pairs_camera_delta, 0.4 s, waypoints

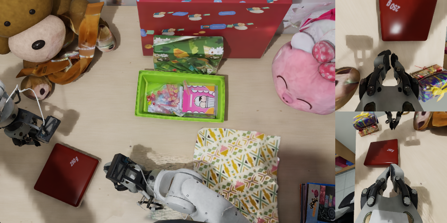R -173 167 1149, -90 -16 41, 34 -85 40, 0. L -379 86 1178, 29 51 81, -38 84 -39, 0. Camera 1230, 0 -25 -97

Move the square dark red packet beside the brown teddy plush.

R: position x=-4 y=-1 z=+2 rotation rx=+0.2 ry=+0.0 rz=-0.1 | L: position x=-6 y=+3 z=+3 rotation rx=-0.2 ry=-0.1 rz=-0.1
